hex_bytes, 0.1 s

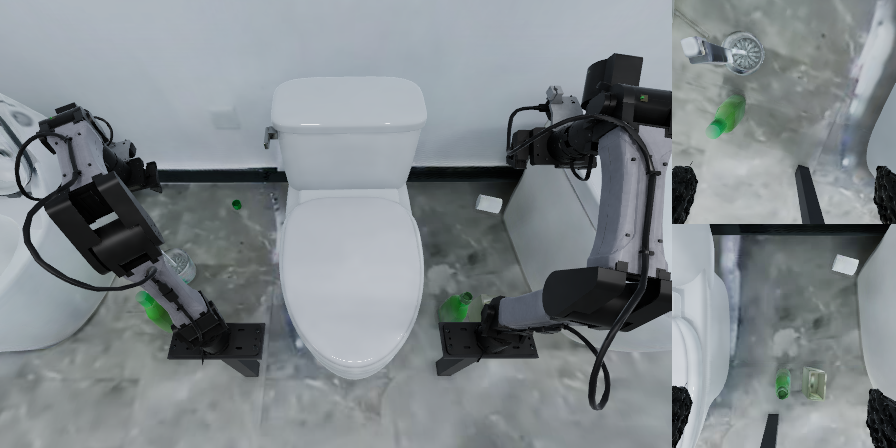R 391 527 473, -1 88 47, 100 1 -1, 94. L -468 674 497, -2 98 18, 95 -3 31, 94. Camera 1228, 0 85 52, 100 0 0

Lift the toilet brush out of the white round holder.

80080080080080080000086F72D8E882579678B000
